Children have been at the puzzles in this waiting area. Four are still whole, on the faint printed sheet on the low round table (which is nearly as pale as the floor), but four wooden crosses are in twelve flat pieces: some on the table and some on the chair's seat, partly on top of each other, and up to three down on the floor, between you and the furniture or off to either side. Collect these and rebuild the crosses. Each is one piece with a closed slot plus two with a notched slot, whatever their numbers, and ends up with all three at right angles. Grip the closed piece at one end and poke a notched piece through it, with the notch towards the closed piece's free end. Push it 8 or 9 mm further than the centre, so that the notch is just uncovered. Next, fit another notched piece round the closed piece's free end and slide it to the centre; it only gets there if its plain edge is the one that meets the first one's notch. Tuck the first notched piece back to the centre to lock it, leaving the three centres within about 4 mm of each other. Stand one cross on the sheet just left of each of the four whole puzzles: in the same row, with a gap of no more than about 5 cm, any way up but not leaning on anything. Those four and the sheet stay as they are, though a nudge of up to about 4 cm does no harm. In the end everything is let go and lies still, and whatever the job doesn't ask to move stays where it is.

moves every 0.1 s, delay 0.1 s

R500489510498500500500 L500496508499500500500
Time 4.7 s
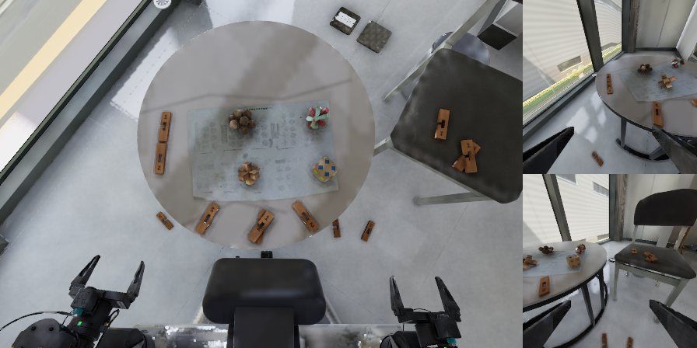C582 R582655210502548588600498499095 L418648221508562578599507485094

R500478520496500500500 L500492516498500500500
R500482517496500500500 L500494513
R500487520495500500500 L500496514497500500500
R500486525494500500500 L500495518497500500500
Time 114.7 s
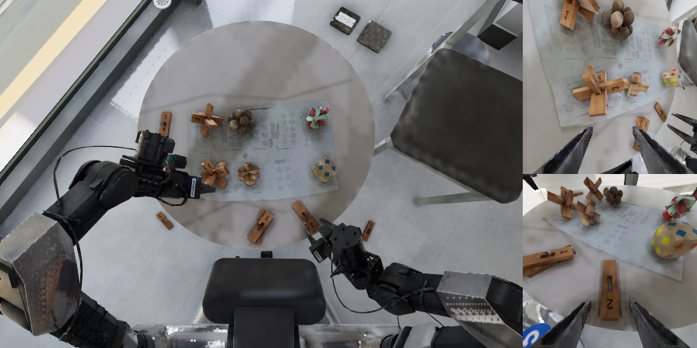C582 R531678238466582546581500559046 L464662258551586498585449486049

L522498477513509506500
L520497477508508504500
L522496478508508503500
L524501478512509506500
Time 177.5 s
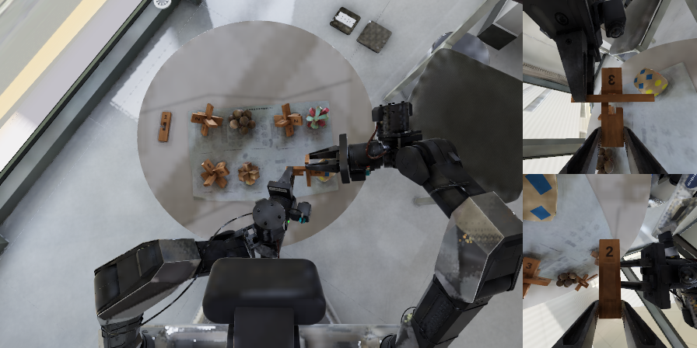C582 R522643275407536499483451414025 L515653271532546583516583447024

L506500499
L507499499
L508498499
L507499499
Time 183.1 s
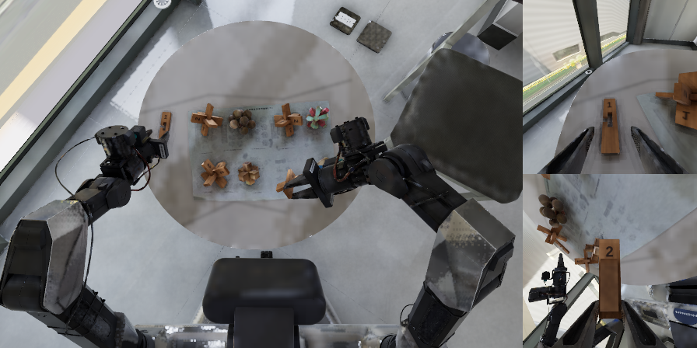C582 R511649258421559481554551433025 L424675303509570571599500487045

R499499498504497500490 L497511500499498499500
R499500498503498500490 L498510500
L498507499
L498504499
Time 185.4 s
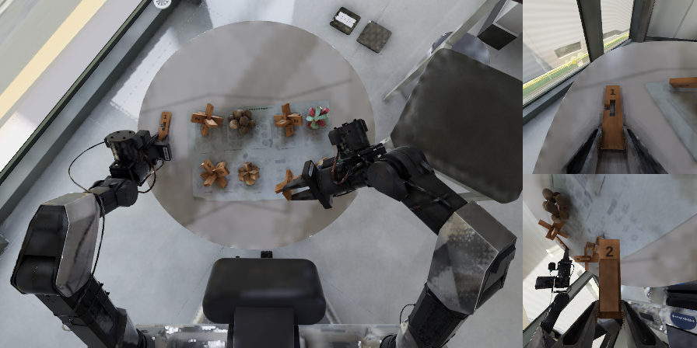C582 R511649257422560482556554437025 L423684303508571570599499490025

L500500500500500500476
L501500500500500500476
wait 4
R498500497506496499490 L500490500
R496501494511492498490 L500480500
R494500491512491499490 L505471492494502495490
R494500491512491499490 L510462488491504490490
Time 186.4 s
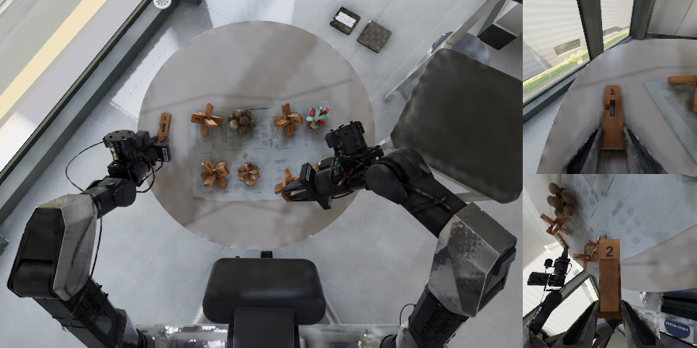C582 R509649256425564483562559449024 L424682300510576565599496489024

R496500494507494499490 L507465495496503493490
R496499494507494499490 L507467493497502493490
R495501494510492498490 L513470484492504490490
R496500494507494499490 L510477487494503493490
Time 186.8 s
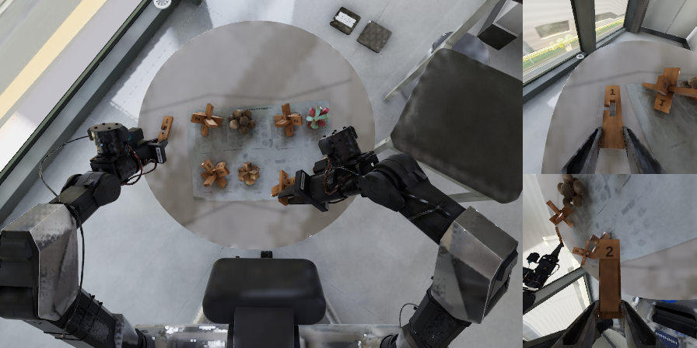C582 R508650254429568484569563464025 L429673293524582553597481486024

R495499494507494499490 L510473489496502492490
R496501493510492498490 L515473482492504489490
R495499494507494500490 L509478487494503493490
R496499493507494500490 L510476488495502493490
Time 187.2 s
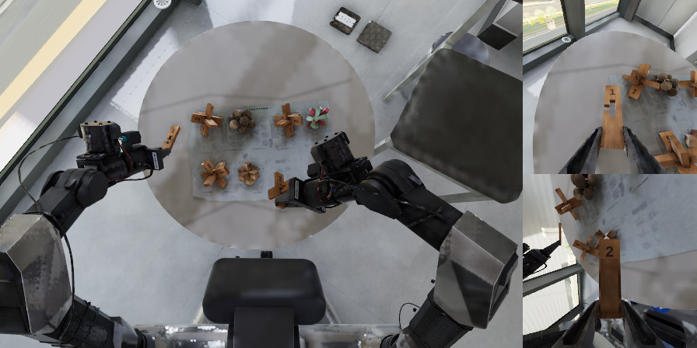C582 R506650251431571485572565478025 L433665288535583544594469484024

R496501494510492499490 L516476482491504490490
R496500494507494499490 L513481487494503493490
R495500494507494499490 L515480489494503492490
R495501493510492498490 L522479482491504489490
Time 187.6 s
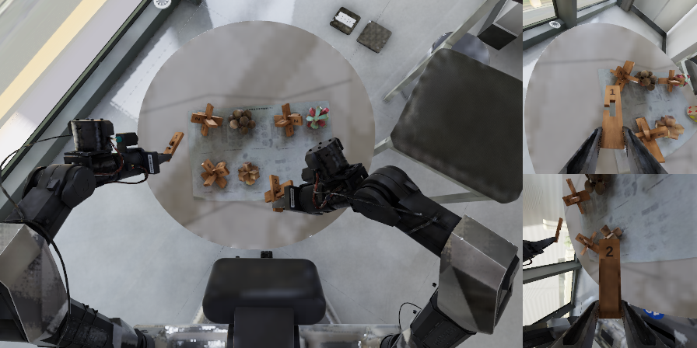C582 R505651250434574488575565493025 L438659281545583532589457486024

R496500494507494499490 L517483488494503492490
R496499493508494500490 L519485488493504492490
R496500494511492499490 L526482485490505489490
R496499493507494499490 L520486490494504492490
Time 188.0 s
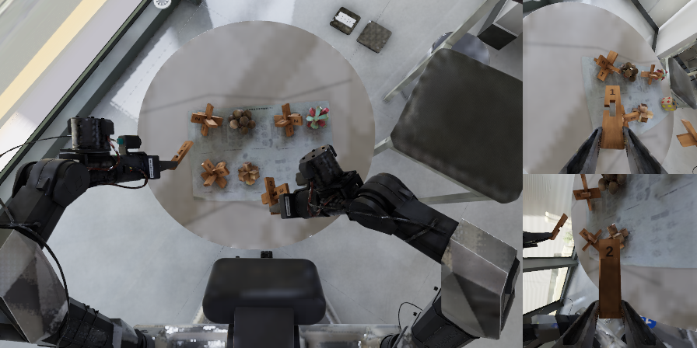C582 R503652247437577491577563510024 L446652274557580519582444489024

R495499494507494499490 L523490491493504492490
R495501494510492498490 L530488488489504489490
R496500494507494499490 L524491492493504492490
R496500493507494500490 L525494494493505492490
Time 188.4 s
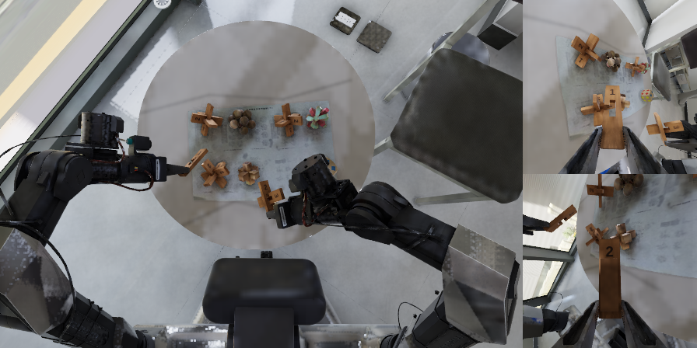C582 R501652245440580494577560523025 L455648270566574508575434492024

R496501493510493499490 L532492491489505489490
R496500493507494499490 L526495495492504492490
R495499493507494499490 L527497494492504492490
R495500494510493499490 L532495491490505489490
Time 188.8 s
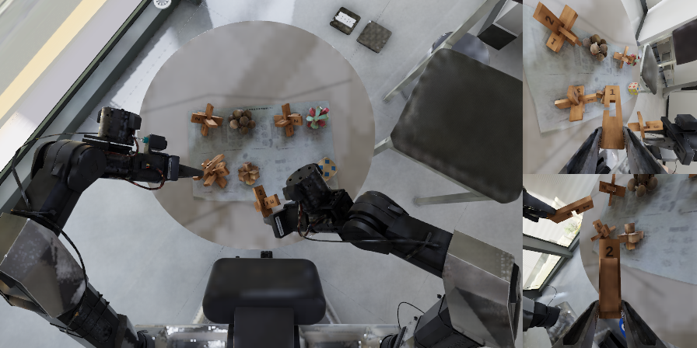C582 R500652244442581499575554537025 L464645267575567496567425498024

R496500494507494499490 L527496493493505491490
R497500494506494499490 L523499492493504493490
R497501495507494499490 L522498491492503493490
R497501494506495499490 L521497490493504493490
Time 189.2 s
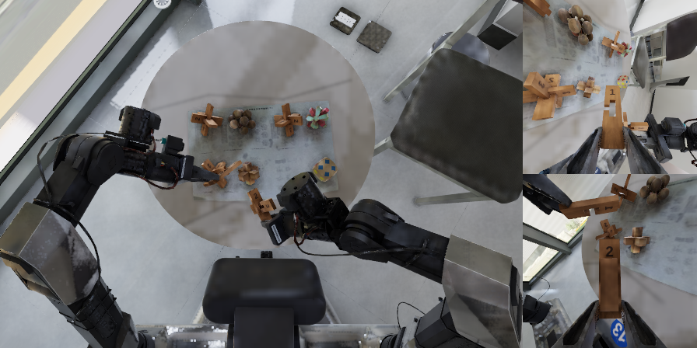C582 R498653242443582503572548549025 L473644264581557485558418504024

R497500495505496499490 L518498492495503494490
R498499498503498500490 L513499492497502496490
L509499492499501498490
L507499491499501498490
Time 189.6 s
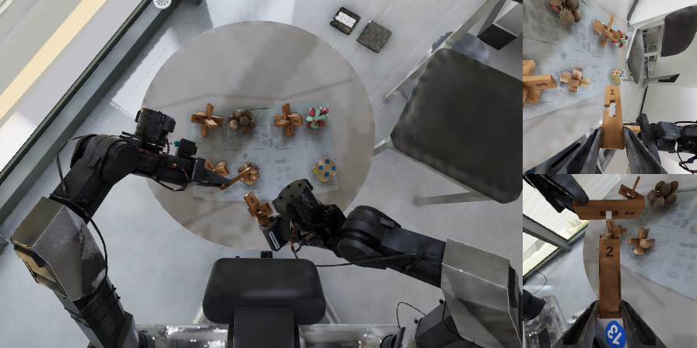C582 R498653240444582505571545554025 L479644261583552480554416508024

L506497492
L505496493
L505496493500501499490
L505497494
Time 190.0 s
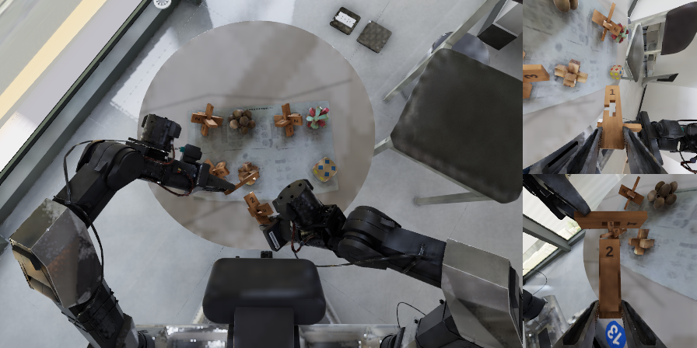C582 R498653240444582505571545554025 L481644258584550479553415508024

L503498496
L501497498
L500496499
L500497500
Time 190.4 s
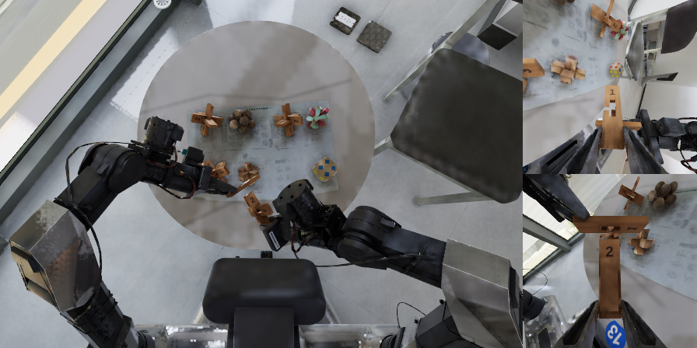C582 R498653240444582505571545554025 L481644257584550478553415508024

L500497500
L500497500
L500498500
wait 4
L502500498500500498490
L503500496499499497490
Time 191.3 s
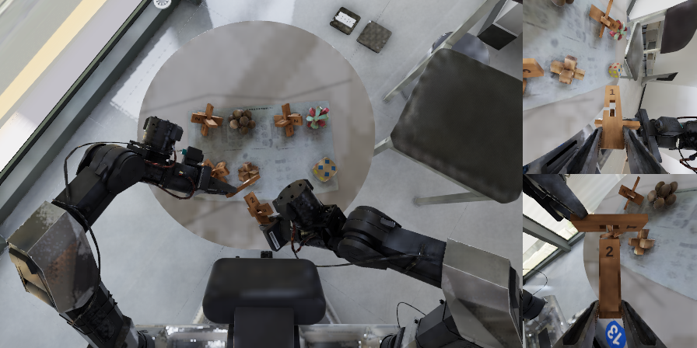C582 R498653240444582505571545554025 L481644258584550479552415507024

L503501494
L503501493
L502500495
L501500496
